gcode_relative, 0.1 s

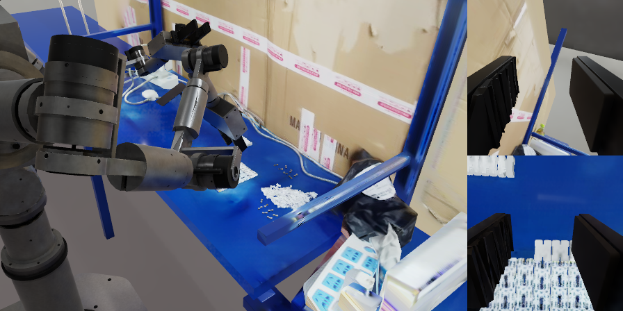R 490 -59 56, 44 2 -90, 4 -100 0, 43. L 534 176 311, 31 -72 61, -94 -12 33, 37. Camera -76 -838 647, 49 68 -55, 81 -58 0

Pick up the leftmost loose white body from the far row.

T1 G91 G1 X1.5 Y-0.6 Z0.5 A-0.1 B-0.3 C0.3 S42.1
T2 G91 G1 X-0.1 Y-0.1 Z-0.5 A0.0 B0.0 C0.0 S37.8
